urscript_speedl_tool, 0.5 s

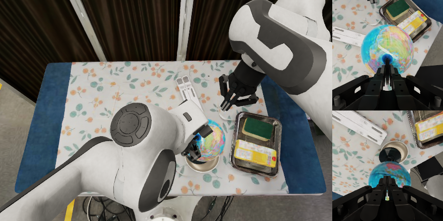R 177 584 282, -31 89 -33, 75 2 -66, 1. L 63 593 171, 37 91 18, 54 -5 -84, 8. Camera 845, -1 91 41, 100 1 0

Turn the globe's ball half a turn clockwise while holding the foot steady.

speedl(in_tool([-0.118, -0.072, 0.088, 0.04, -0.36, 0.15]), a=5) # right
rq_move(254) # right
speedl(in_tool([0.006, 0.068, 0.017, 0.19, 0.02, -0.44]), a=5) # left
rq_move(254) # left
